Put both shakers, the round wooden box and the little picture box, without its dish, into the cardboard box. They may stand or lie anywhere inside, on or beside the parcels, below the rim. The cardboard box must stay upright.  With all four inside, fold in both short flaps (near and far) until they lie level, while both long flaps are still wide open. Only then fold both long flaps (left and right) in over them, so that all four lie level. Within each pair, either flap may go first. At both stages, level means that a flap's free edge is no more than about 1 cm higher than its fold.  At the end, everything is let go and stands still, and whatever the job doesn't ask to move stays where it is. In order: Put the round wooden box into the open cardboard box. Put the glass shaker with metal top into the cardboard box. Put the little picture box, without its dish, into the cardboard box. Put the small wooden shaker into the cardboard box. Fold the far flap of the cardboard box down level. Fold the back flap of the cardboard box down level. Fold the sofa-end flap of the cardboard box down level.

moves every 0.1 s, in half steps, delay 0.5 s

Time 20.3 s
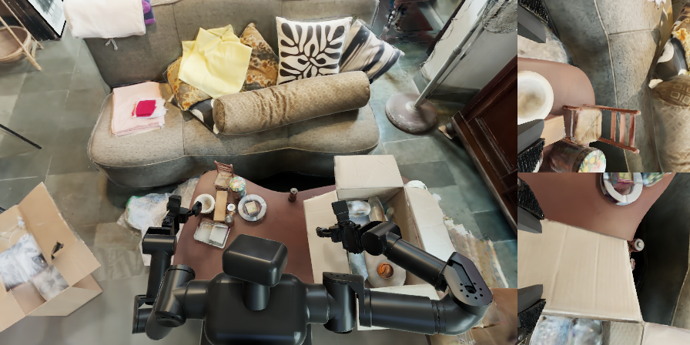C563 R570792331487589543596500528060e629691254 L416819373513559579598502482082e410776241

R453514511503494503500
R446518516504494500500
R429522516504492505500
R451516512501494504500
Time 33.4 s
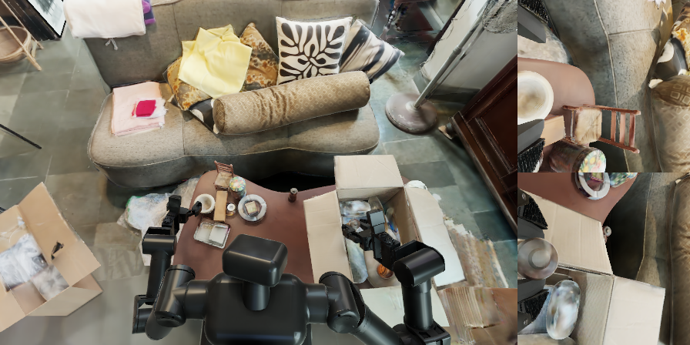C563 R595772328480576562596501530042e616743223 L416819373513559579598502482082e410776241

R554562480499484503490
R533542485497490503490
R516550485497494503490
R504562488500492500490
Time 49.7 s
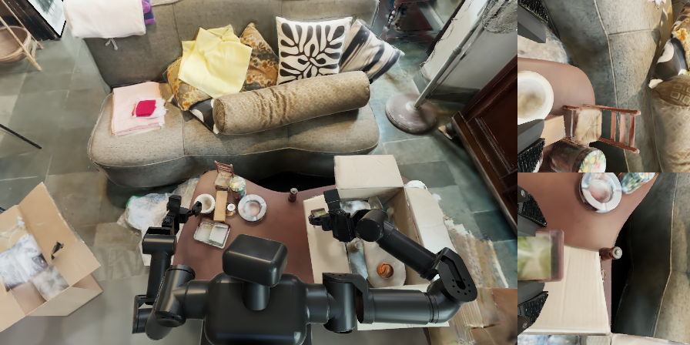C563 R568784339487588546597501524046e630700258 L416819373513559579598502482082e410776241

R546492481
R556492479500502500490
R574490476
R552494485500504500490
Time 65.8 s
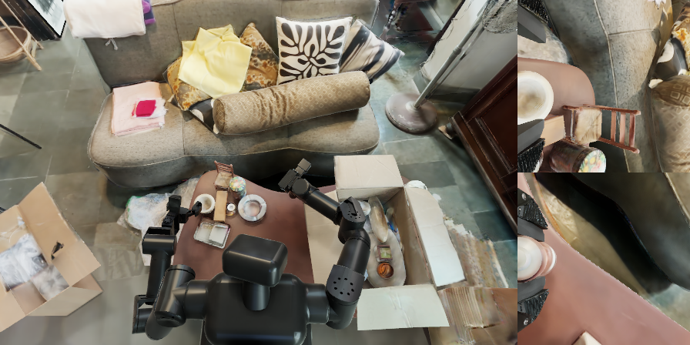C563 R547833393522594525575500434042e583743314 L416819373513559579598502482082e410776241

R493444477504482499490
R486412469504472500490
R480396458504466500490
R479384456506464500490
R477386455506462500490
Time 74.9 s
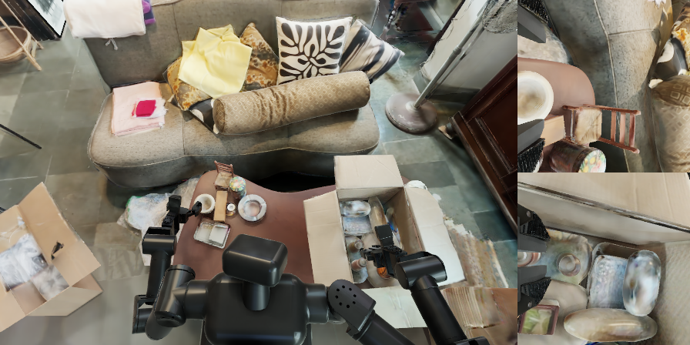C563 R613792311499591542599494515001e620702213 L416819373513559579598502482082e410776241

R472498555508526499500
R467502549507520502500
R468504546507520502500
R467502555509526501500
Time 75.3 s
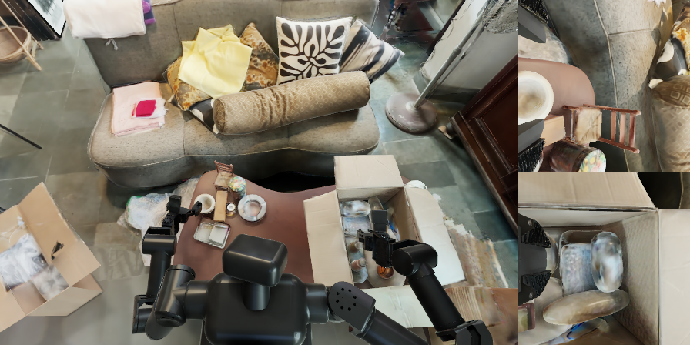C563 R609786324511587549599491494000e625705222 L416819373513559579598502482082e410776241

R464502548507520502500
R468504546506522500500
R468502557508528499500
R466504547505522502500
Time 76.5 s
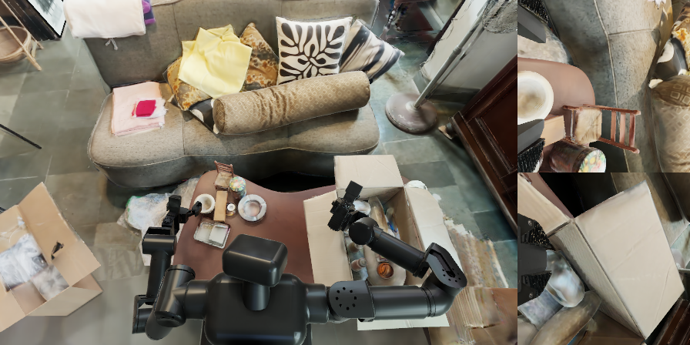C563 R594784357539577551582496444000e629713268 L416819373513559579598502482082e410776241

R484498553509522495500
R491504550504516494500e440466580
R486510559502516493500
R479508570505516492500
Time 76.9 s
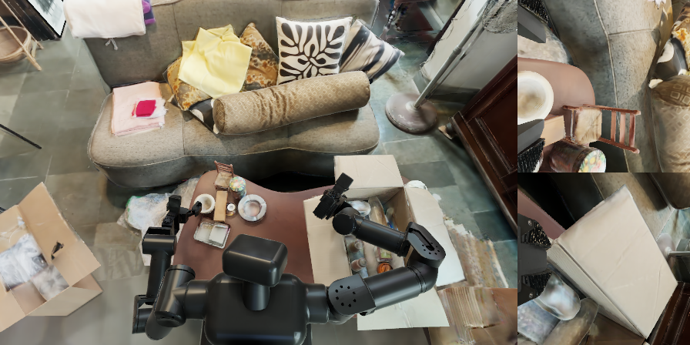C563 R589786367548575547571499430000e622714286 L416819373513559579598502482082e410776241

R487508545503510497500
R491514544503512497500
R487518556502516495500e425504552
R474520567504516494500e407506559
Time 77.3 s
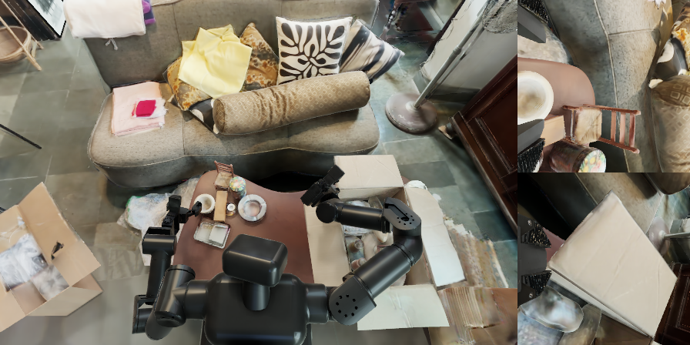C563 R584787378556571543561500421000e611709304 L416819373513559579598502482082e410776241

R492508548504510494500
R502524540504512494500
R503546542502516493500
R495554549504516492500e407542531
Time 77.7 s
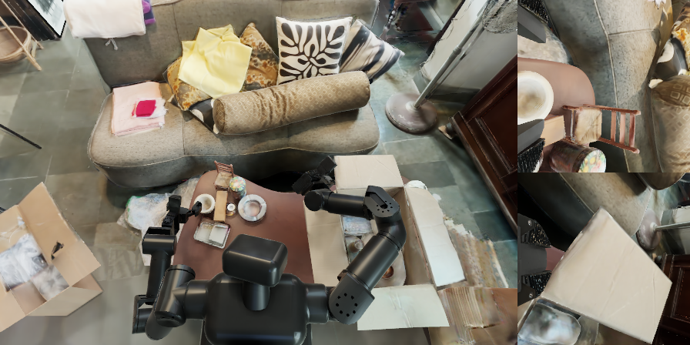C563 R580790389561569539554499416000e599710314 L416819373513559579598502482082e410776241

R501532532503510497500e437516519
R522530518502508495500
R538546511502510495500
R537560507500508496500
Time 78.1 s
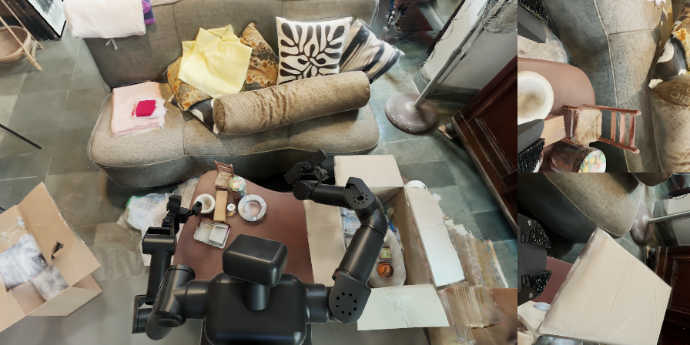C563 R579795399567565535546500411000e585713322 L416819373513559579598502482082e410776241

R552542502499506498500
R567516503
R563482508
R546458515
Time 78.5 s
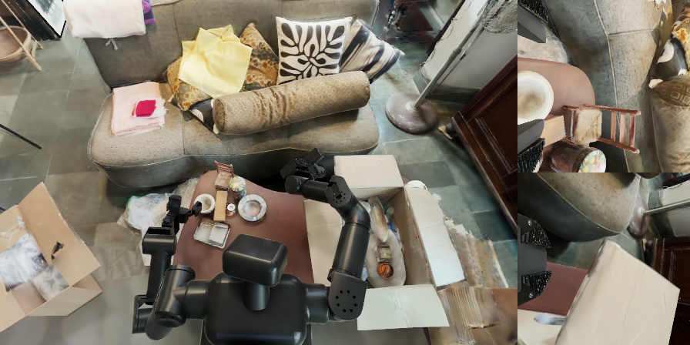C563 R581803404571563532540501408000e576720324 L416819373513559579598502482082e410776241

R518426519
R505408513
R497398499
R501398487e527414492
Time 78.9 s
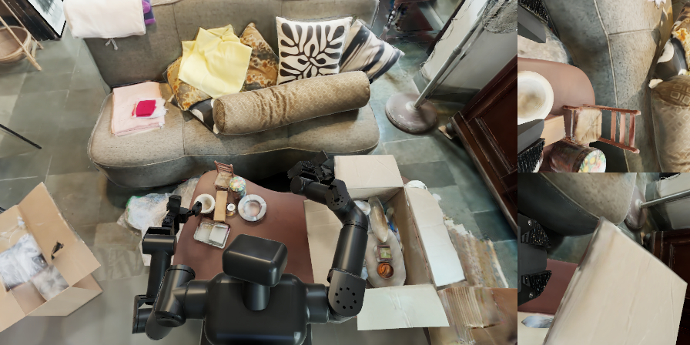C563 R593808405573562529538500407000e577722323 L416819373513559579598502482082e410776241

R503408469e532410484
R504408460
R507424440497494503500
R507436429496490508500
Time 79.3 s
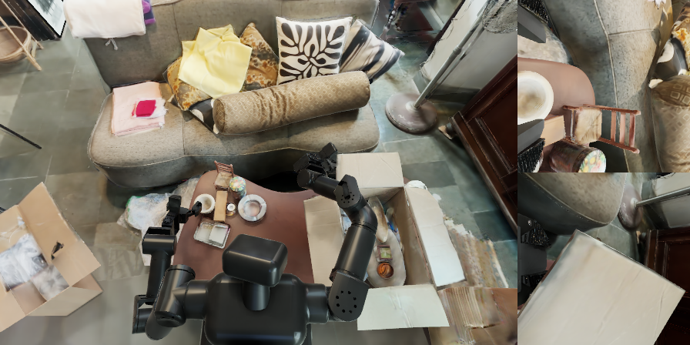C563 R595792406572563529538500407000e583712322 L416819373513559579598502482082e410776241

R510456424495488510500
R507472427495488510500e553440442
R505484438495490508500e533446456
R509486439496488506500
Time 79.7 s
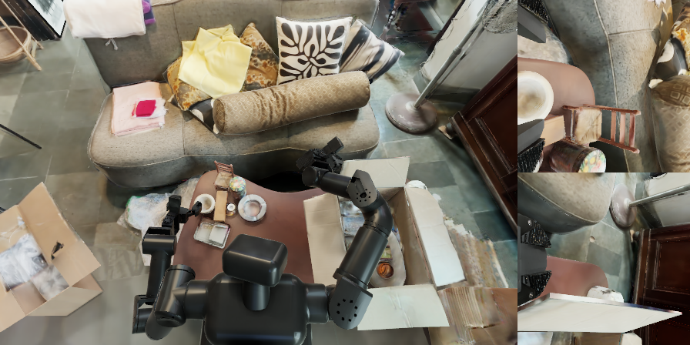C563 R596775398571563530539500408000e592697317 L416819373513559579598502482082e410776241

R513496431496488506500
R510502434494488507500
R509512439495486508500
R515520437495484508500e543486433
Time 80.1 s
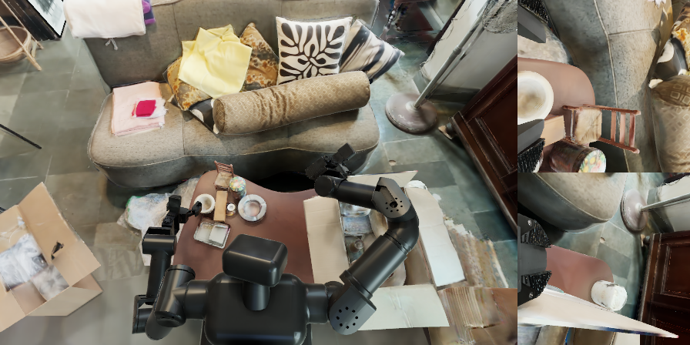C563 R597769384564569533546500411000e605688306 L416819373513559579598502482082e410776241

R515524439492486507500e531484441
R516526441492486507500
R519536442493484509500
R516538445492486507500
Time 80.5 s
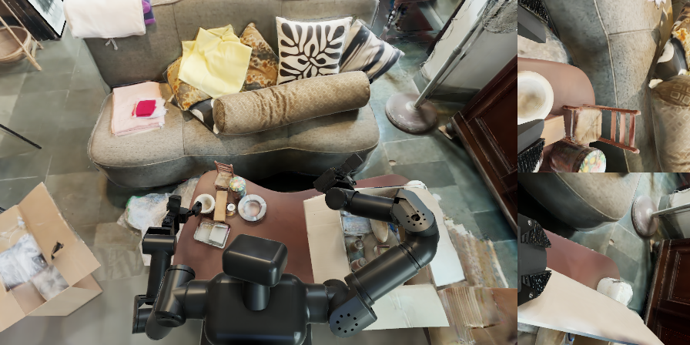C563 R600769373557573537554501416000e614684294 L416819373513559579598502482082e410776241

R515540454494486507500
R514544463494484507500e542592414
R514546463491486505500e541694388
R511534477496492506500
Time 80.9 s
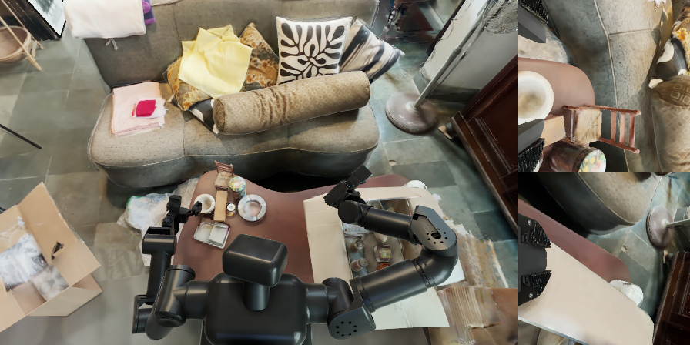C563 R603775361548578540563500422000e622687281 L416819373513559579598502482082e410776241

R507522491500496506500
R507516495e499518481
R505520492e502488495
R505518490497498499500
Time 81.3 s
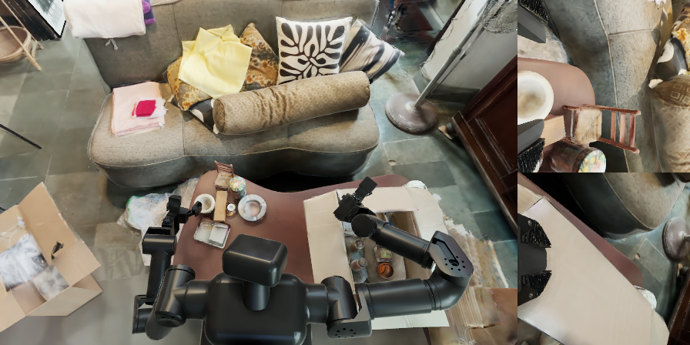C563 R605784353541582541572498431000e629701265 L416819373513559579598502482082e410776241

R501516491
R500512494
R502514493500498500500e501488497
R502516493e502488495
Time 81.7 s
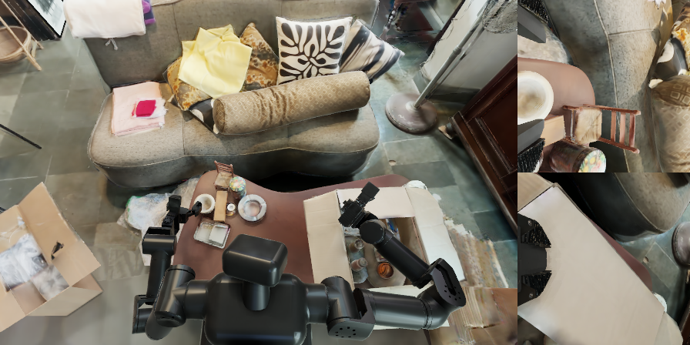C563 R607788351538582542573500432000e631721255 L416819373513559579598502482082e410776241

R502512493
R499506498
R499502498
hold
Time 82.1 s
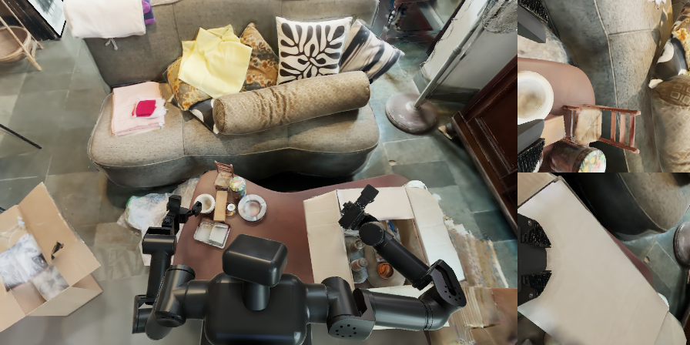C563 R607791350537583542574500433000e631720254 L416819373513559579598502482082e410776241

hold
hold
hold
R497504499
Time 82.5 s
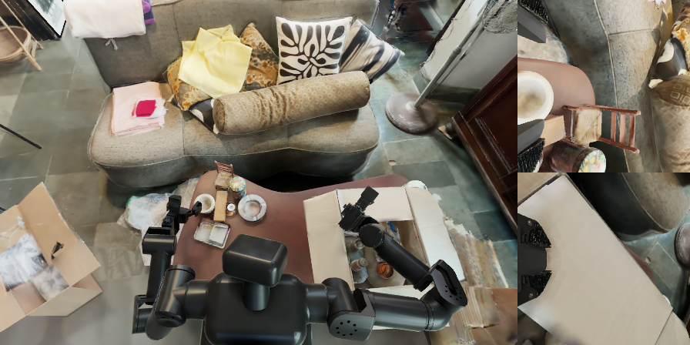C563 R607792349538583542575500433000e631719254 L416819373513559579598502482082e410776241

R497508499
R499512498
R500512500
R500512500
R502512499
R501512497
R502512499
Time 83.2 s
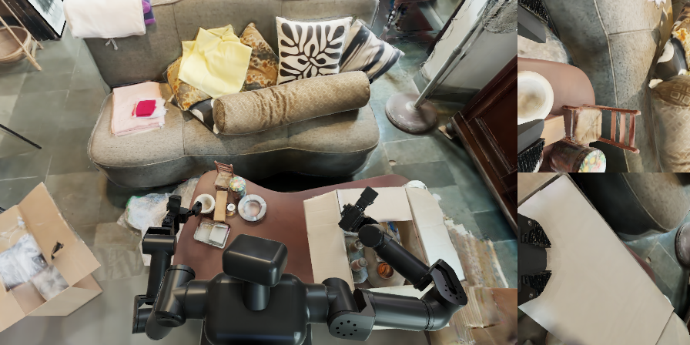C563 R607793349537583542575500433000e631719254 L416819373513559579598502482082e410776241

R500500500
R500500500
R500498500
hold
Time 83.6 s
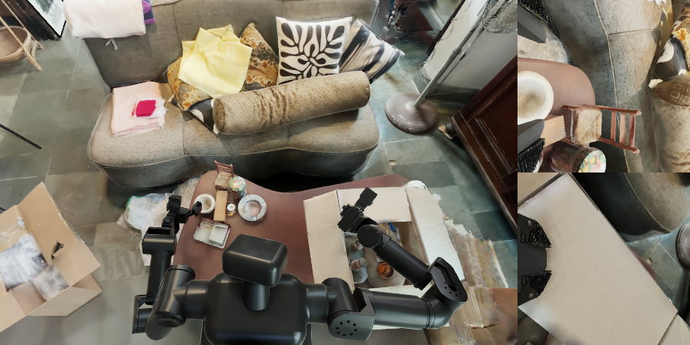C563 R607795349537583542575500433000e631718255 L416819373513559579598502482082e410776241

hold
hold
R513480482507492497500
R522460462511482496500
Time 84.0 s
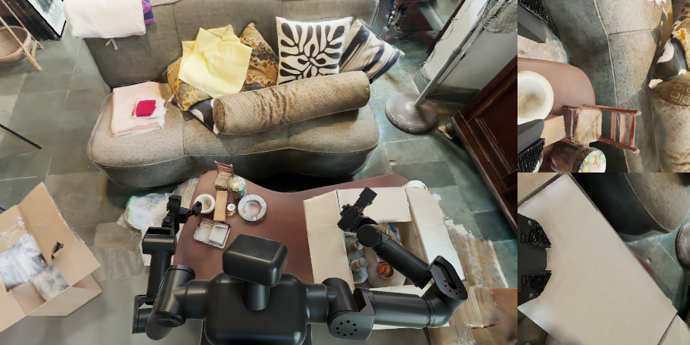C563 R607795350537583542575500434000e631718254 L416819373513559579598502482082e410776241

R524464444513480500500
R528464443511478496500
R528478432509478495500e454502378
R519484461507486495500e475488428
R518494452503488497500
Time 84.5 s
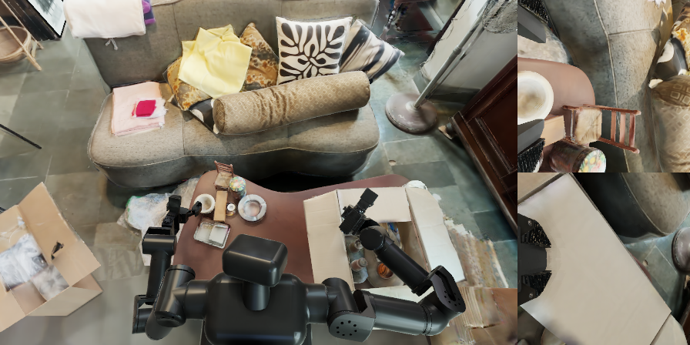C563 R609792345535581546579501439000e628726244 L416819373513559579598502482082e410776241

R516494441504480499500
R525496424503478497500
R521494447502486495500
R519496448503486497500
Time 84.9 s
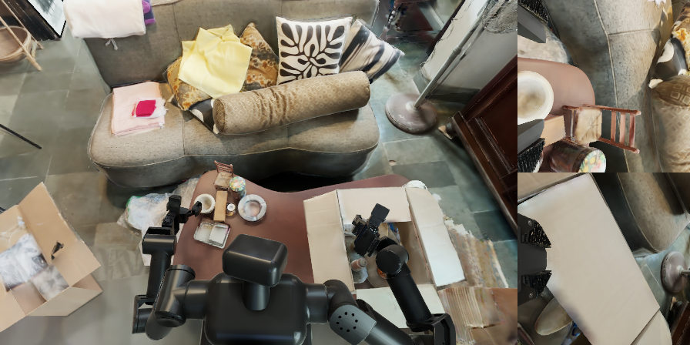C563 R613787335530577556587503450000e619734219 L416819373513559579598502482082e410776241

R516496441505478496500
R525498424505480496500e419466420
R514496448503486497500e443464445
R514498446503486497500
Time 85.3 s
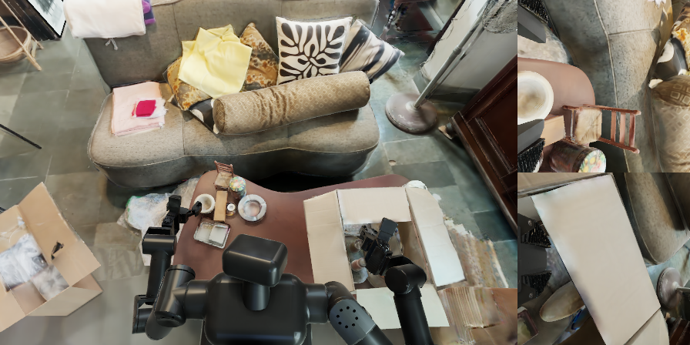C563 R616787323523575562593503462000e608733204 L416819373513559579598502482082e410776241

R514496439505478496500
R520500422503478497500
R512500446502486499500
R509504445502492499500e457442476
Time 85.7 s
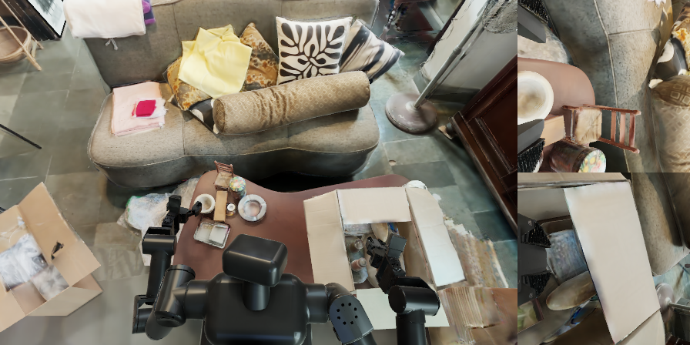C563 R620787312515573567597503476000e595729191 L416819373513559579598502482082e410776241

R502502437504490499500e448434475
R507510416502490499500
R504508443503494501500
R500508444503498501500e469452492
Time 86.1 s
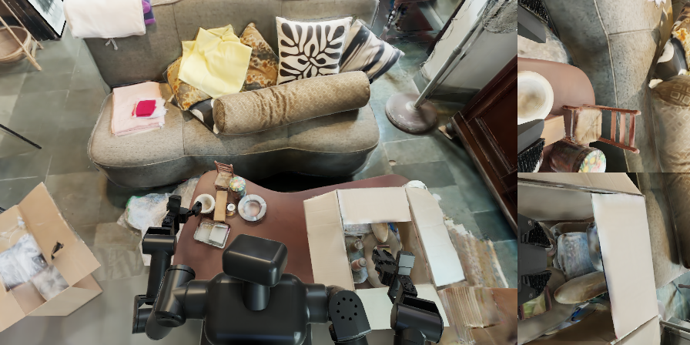C563 R623786300507570571599501490000e582721182 L416819373513559579598502482082e410776241

R493506436504496500500e465440492
R496514416503498501500
R497510441
R496508444503500501500e493444505
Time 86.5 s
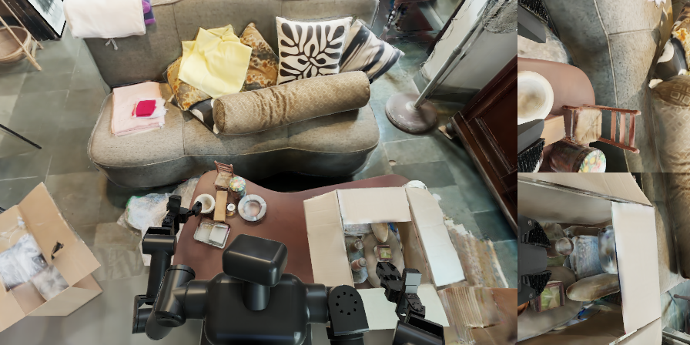C563 R624786288502567574600501496000e572712178 L416819373513559579598502482082e410776241

R492506434504496499500e503430507
R494514415501498502500
R494512438
R498510443503500501500e504474505
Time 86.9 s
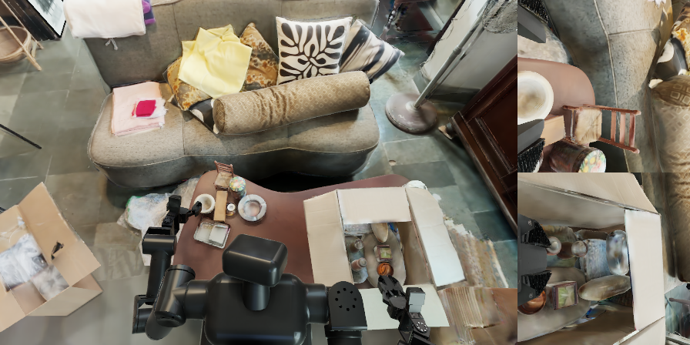C563 R623787276501565576600501499000e565704177 L416819373513559579598502482082e410776241

R493508436504496500500e506478504
R492514417503498501500
R495510440
R499514445504500499500e514498503
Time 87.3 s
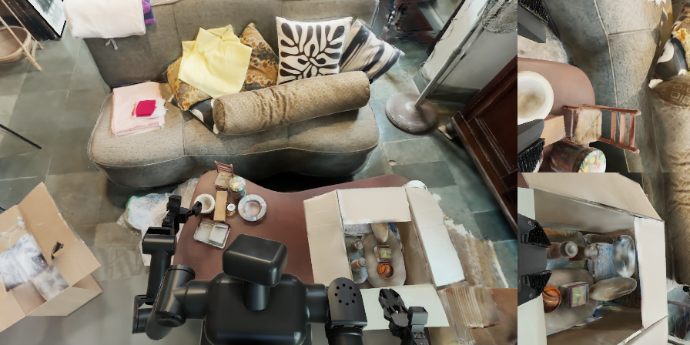C563 R622787264499563578600501500000e564696178 L416819373513559579598502482082e410776241

R496518439506496500500e524506502
R496528420505498502500
R499520445
R501524452504502500500e523522500
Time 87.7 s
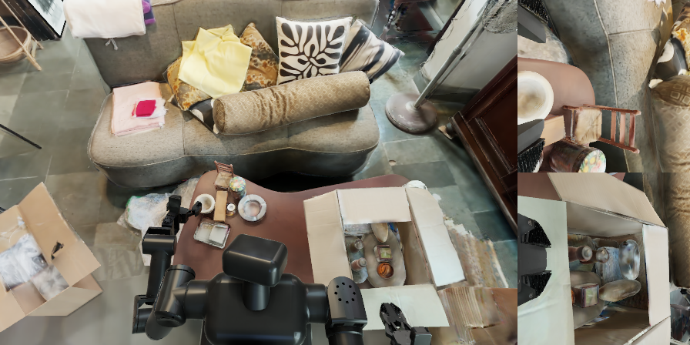C563 R620789252498560580600501502000e564695178 L416819373513559579598502482082e410776241

R501532446508500499500e535532502
R497546430507500502500
R499534451
R504542464504500500500
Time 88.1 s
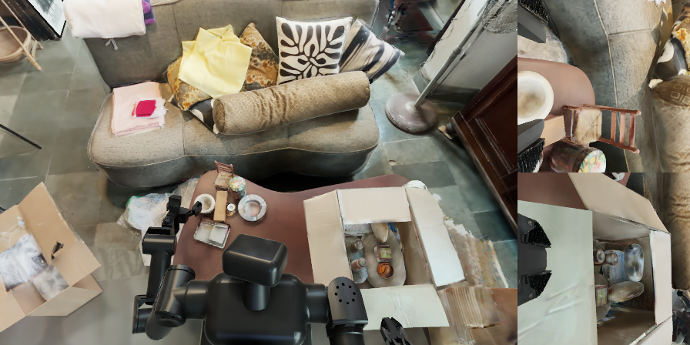C563 R620792240496557582600501504000e566698178 L416819373513559579598502482082e410776241

R503554467506500500500e533564507
R501568463507502502500e537578512
R496548472
R495554493
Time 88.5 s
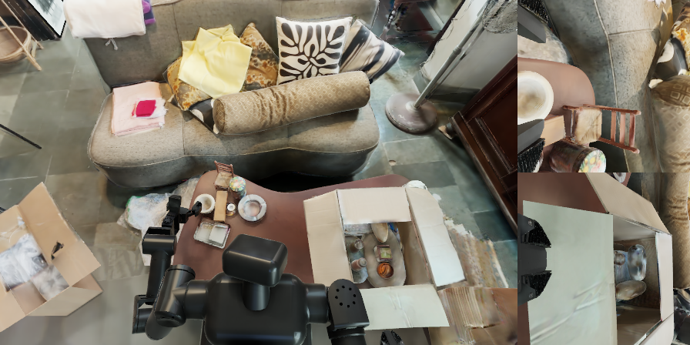C563 R620798230496553585600501504000e570707178 L416819373513559579598502482082e410776241

R499562509
R496574517e523568521
R500550511e523544517
R496526534
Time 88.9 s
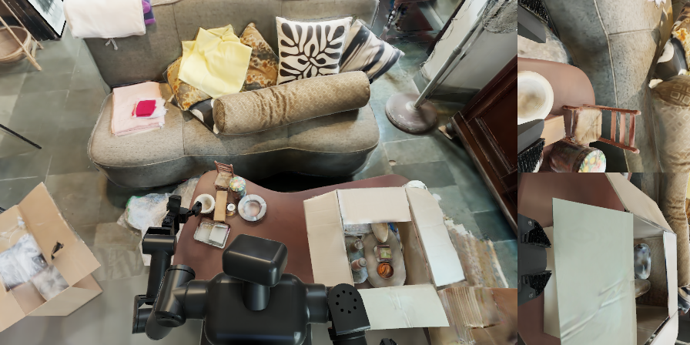C563 R620808223496549587600501504000e574719180 L416819373513559579598502482082e410776241

R494512558
R490496576
R489488574
R491454540
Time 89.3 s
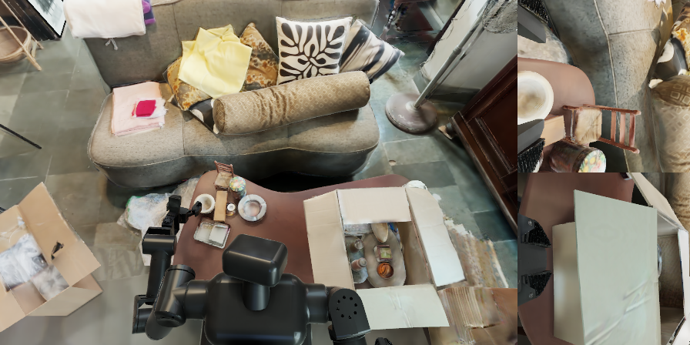C563 R621819226496549587600501505000e576727182 L416819373513559579598502482082e410776241

R495422508
R501404485
R499400485
R497400499497498499500e514392510
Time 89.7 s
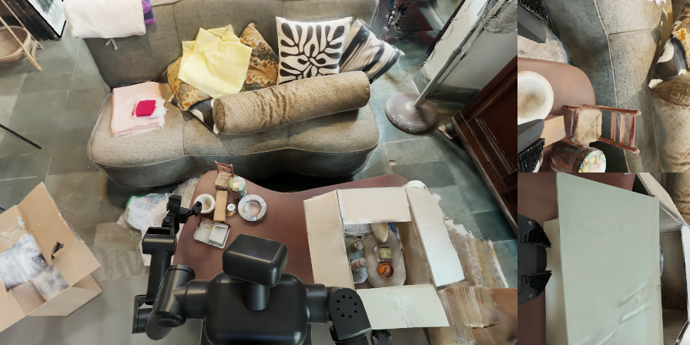C563 R620820238497550587600501503000e579723182 L416819373513559579598502482082e410776241

R497400514e521386522
R493404533496498500500
R492410541494498500500
R492418559490498502500
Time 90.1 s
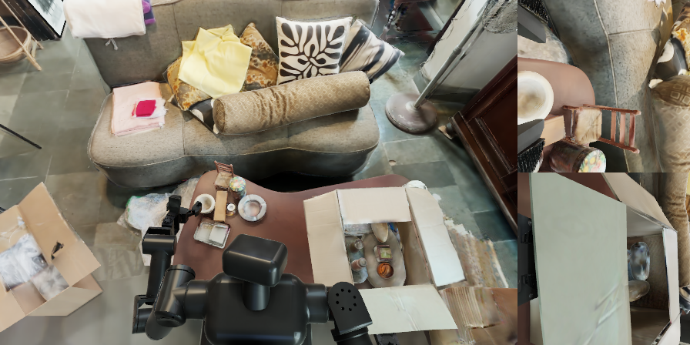C563 R620804238496549587600501504000e581707181 L416819373513559579598502482082e410776241

R491424567489498500500e523384568
R489440573489496500500e526402569
R487458569490496502500
R488470560492498501500
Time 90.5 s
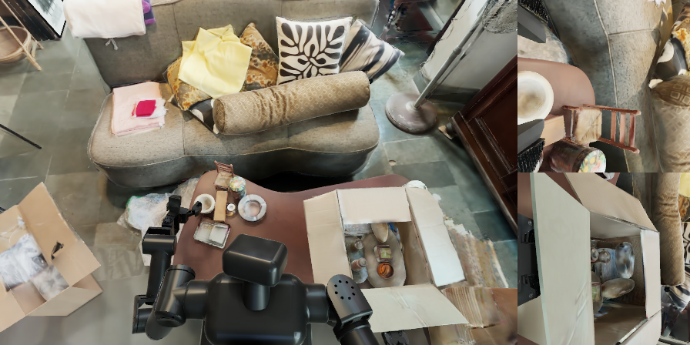C563 R620785242497552585600500504000e583685186 L416819373513559579598502482082e410776241

R488480564494498500500
R490486570492498501500
R489490568492498501500e524462557
R489500566494498500500e526472552
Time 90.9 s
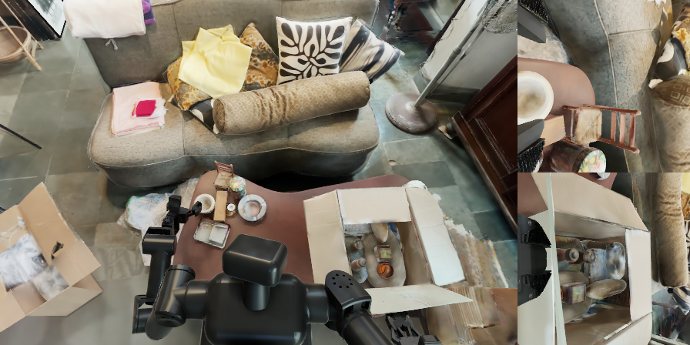C563 R619773255497559581600500504000e586667197 L416819373513559579598502482082e410776241

R488510571494498500500
R488510564
R487518563496496501500
R490530564494498502500
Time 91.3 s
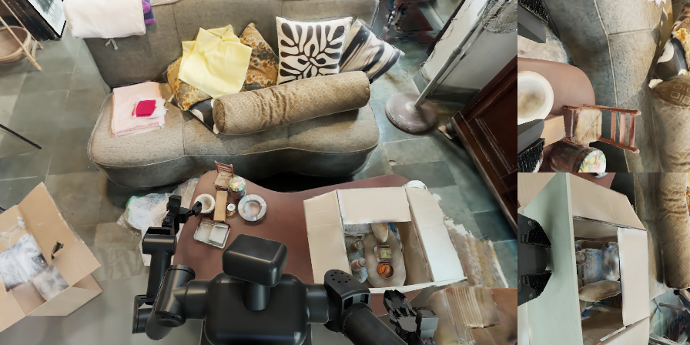C563 R619770268497563578600500504000e589658207 L416819373513559579598502482082e410776241

R486530561494498502500
R488536554
R492544546496498500500
R491542540
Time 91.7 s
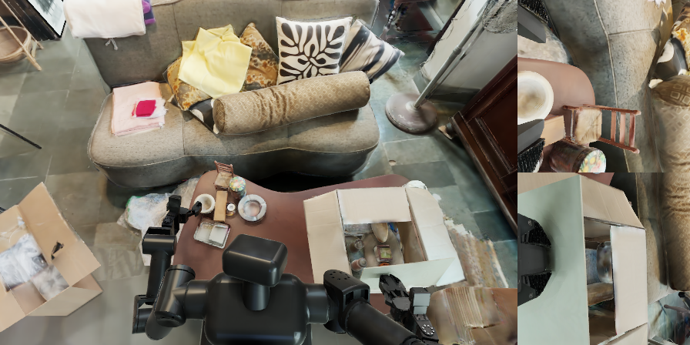C563 R618773280498566575600500503000e595656215 L416819373513559579598502482082e410776241

R492524529
R495522521
R499524515
R499524513
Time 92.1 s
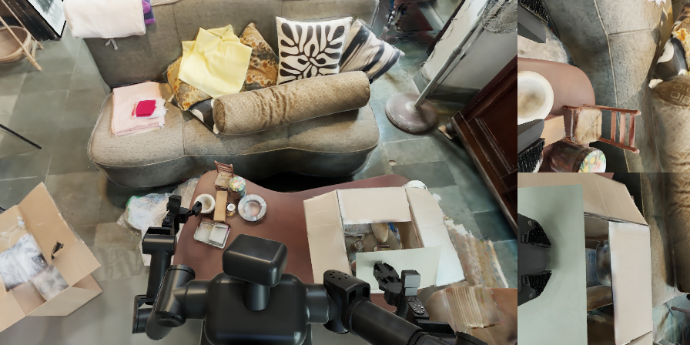C563 R617781291497569573600500504000e603659219 L416819373513559579598502482082e410776241

R499518509
R498514507
R498514507
R498514505
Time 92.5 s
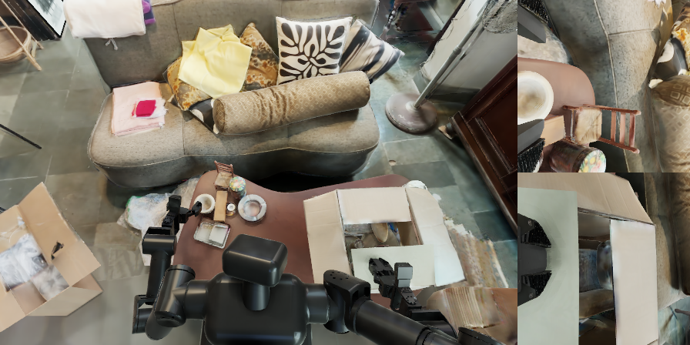C563 R616786295497569572600500504000e608664221 L416819373513559579598502482082e410776241

R498514505
R500514504
R499508503
hold
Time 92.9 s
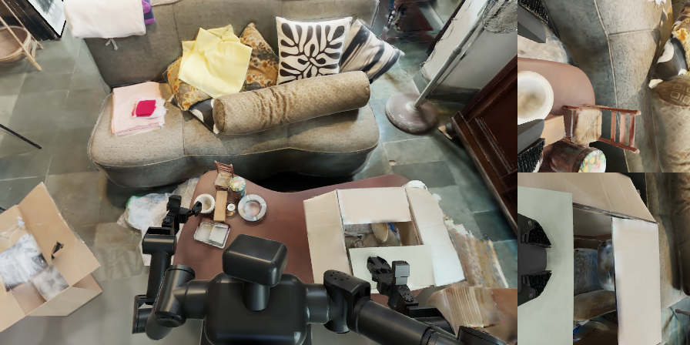C563 R616789297497569573600500504000e612667222 L416819373513559579598502482082e410776241

hold
hold
R483490477
R466480455
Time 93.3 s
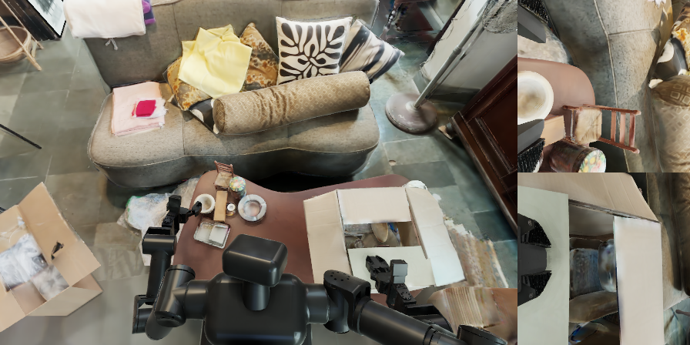C563 R616792298497569573600500504000e613669222 L416819373513559579598502482082e410776241

R457482441501500502500
R455492438503498503500
R459496436503498503500
R476498458
R476500458503500501500
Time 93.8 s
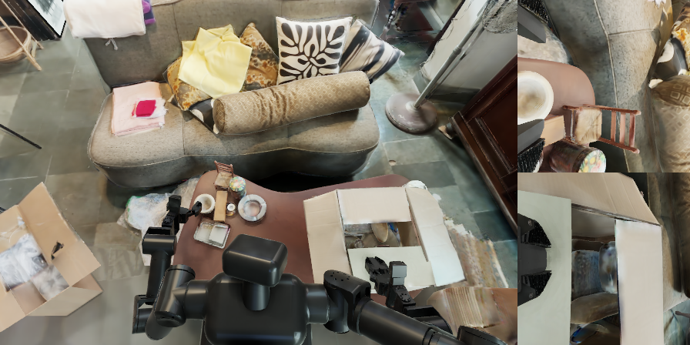C563 R613790294497569573600500505000e611668220 L416819373513559579598502482082e410776241

R466500449506496500500
R465504436506496500500
R477504455
R477506455503500501500
